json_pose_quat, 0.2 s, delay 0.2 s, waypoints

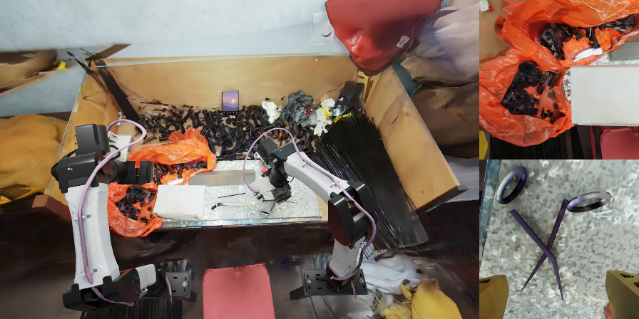R 299 -106 91, -2 3 -100, 91 41 -1, 61. L 269 338 310, 46 1 -89, -1 -100 -2, 94. Camera -88 29 972, 51 -1 -86, -2 -100 0
{"right": {"position": [0.299, -0.106, 0.091], "rotation": [0.017, -0.541, -0.841, -0.007], "gripper": 0.061}, "left": {"position": [0.269, 0.338, 0.310], "rotation": [0.009, -0.971, 0.007, -0.237], "gripper": 0.094}}

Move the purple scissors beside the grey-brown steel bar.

{"right": {"position": [0.290, -0.109, 0.090], "rotation": [0.002, -0.521, -0.854, 0.007], "gripper": 0.062}}
